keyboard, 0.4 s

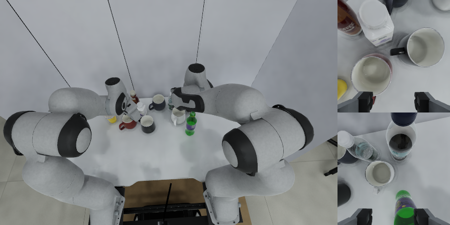R 91 863 591, -5 100 3, 99 5 -13, 46. L -256 945 568, 8 99 -7, 76 -10 -64, 48. Camera 1105, -2 85 53, 100 2 0

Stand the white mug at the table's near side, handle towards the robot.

R> a36 f36 w23 e2 j1 z2 L> d1 f1
